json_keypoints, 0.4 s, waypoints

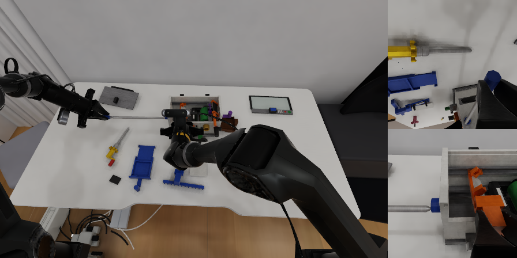R 424 50 110, 87 2 -50, 3 -100 2, 20. L 437 345 116, 16 -50 -85, 98 1 18, 14. Camera 22 -2 684, 54 2 -84, 3 -100 0
{"right": {"points": [320.1, 47.9, 169.4, 423.4, 70.2, 109.2, 424.8, 30.2, 110.0]}, "left": {"points": [418.1, 404.9, 218.1, 454.0, 345.5, 118.8, 420.7, 345.2, 112.7]}}

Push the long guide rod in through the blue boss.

{"right": {"points": [320.1, 47.8, 169.4, 423.7, 60.2, 109.4, 424.5, 40.2, 109.8]}, "left": {"points": [418.1, 421.8, 217.9, 446.9, 361.6, 117.7, 427.2, 361.3, 114.2]}}
